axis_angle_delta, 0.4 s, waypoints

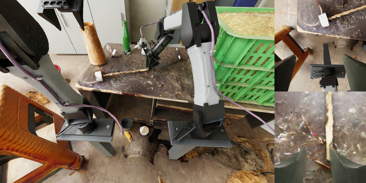R 385 -31 495, -29 65 -71, 95 30 -11, 40. L 267 279 770, 46 2 -89, 2 -100 -1, 87. Camera -176 4 917, 65 5 -76, 5 -100 -2

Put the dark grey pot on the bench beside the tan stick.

right position: -15.6 2.1 5.3; rotation: -0.88 0.38 -0.29 28.8; gripper: 4.0
left position: 0.0 0.0 0.0
